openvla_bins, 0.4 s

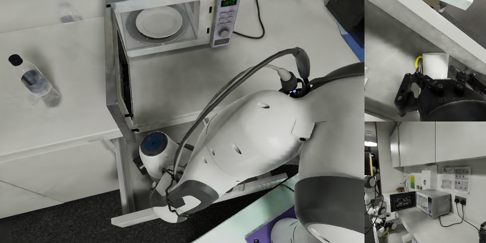R -43 236 842, 8 54 84, -70 63 -34, 88. Camera 1118, -1 -46 -89

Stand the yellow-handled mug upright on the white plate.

129 133 136 128 129 128 254
